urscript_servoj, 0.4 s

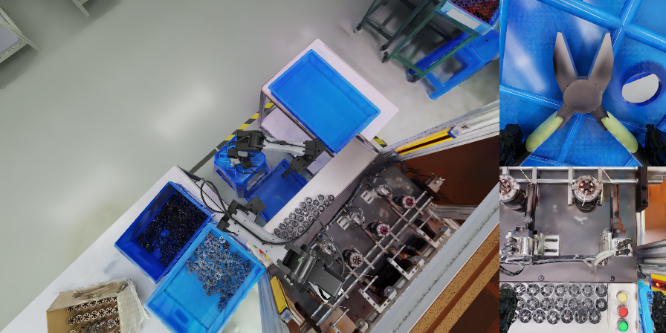R joints 15 78 100 -84 8 13, 279 -170 312, 49 -1 -87, -1 -100 0, 94. L joints -140 174 85 -2 0 -26, -265 10 -342, 1 2 -100, -91 41 0, 88. Camera -31 -166 1075, -13 12 -98, 69 73 0
servoj([0.2589, 1.3558, 1.7418, -1.4574, 0.1442, 0.2344]) # right
rq_move(0) # right
servoj([-2.4500, 3.0404, 1.4820, -0.0327, -0.0012, -0.4605]) # left
rq_move(17) # left

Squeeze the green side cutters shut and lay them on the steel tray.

servoj([-2.4509, 3.0184, 1.4483, -0.0074, -0.0135, -0.4615]) # left
rq_move(47) # left
